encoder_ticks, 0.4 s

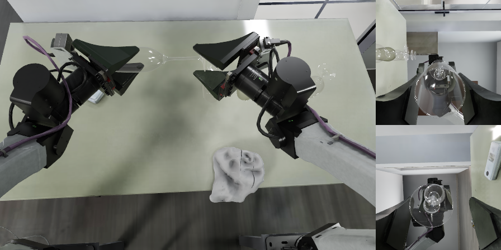R joints 21 89 46 40 -21 89, 392 -57 247, 74 67 -5, -4 -3 -100, 82. L joints -16 88 45 43 26 -90, 395 84 257, 74 -67 0, 0 0 100, 51. Camera 58 -5 718, 37 -3 -93, -4 -100 2
2287,3064,2576,2503,1808,3063,82,1863,3050,2557,2542,2340,1020,51

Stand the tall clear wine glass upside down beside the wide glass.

2289,3068,2587,2523,1809,3073,82,1863,3050,2557,2543,2340,1020,11
